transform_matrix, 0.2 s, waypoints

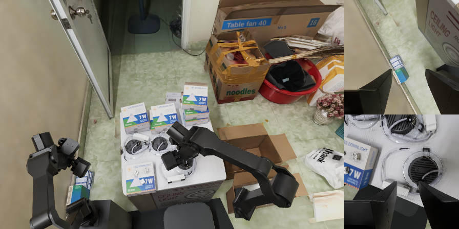R 191 -69 132, 15 23 -96, 44 -89 -15, 31. L 218 384 116, 43 4 -90, -44 -86 -25, 48. Camera -120 -27 929, 55 -2 -83, -5 -100 -1
right matrix: 0.885 0.440 0.152 0.191 0.400 -0.886 0.234 -0.069 0.238 -0.147 -0.960 0.132; gripper: 0.031
left matrix: 0.787 -0.440 0.432 0.218 -0.505 -0.862 0.042 0.384 0.354 -0.251 -0.901 0.116; gripper: 0.048

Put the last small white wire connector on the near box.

done
